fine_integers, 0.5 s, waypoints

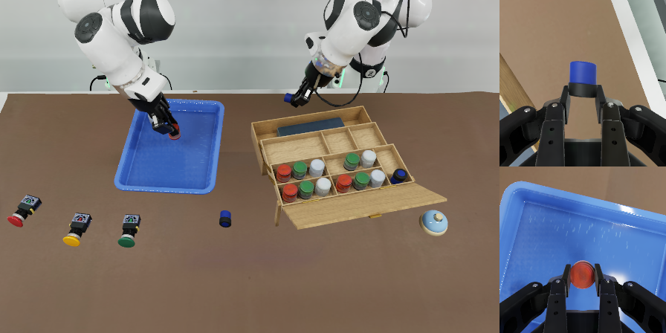R 352 -207 80, -5 36 -93, 99 16 1, 32. L 226 144 57, -17 -34 -93, -93 37 3, 29. Camera 1050 -25 873, -58 2 -81, 2 100 1
35164,-20652,8043,-18384,-21693,-3641,3246,22623,14429,5669,15801,-23005,2677,2938

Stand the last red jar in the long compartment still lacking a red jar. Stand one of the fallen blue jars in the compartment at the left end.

38894,-10825,13874,-18941,-21430,-3358,1987,29940,17142,13673,23019,-12479,2537,1926
